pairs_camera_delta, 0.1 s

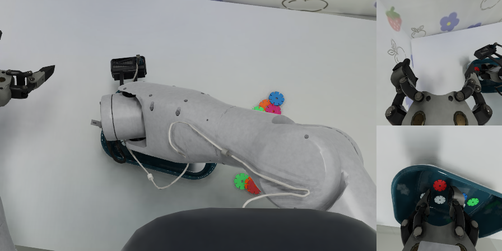R -93 -15 1012, -2 0 100, 99 -13 2, 41. L -304 -126 842, 25 -65 71, 95 31 -4, 121. Camera 1020, 0 -19 -98

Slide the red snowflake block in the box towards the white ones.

R: position x=-1 y=-2 z=+2 rotation rx=+1.0 ry=-0.5 rz=+0.2
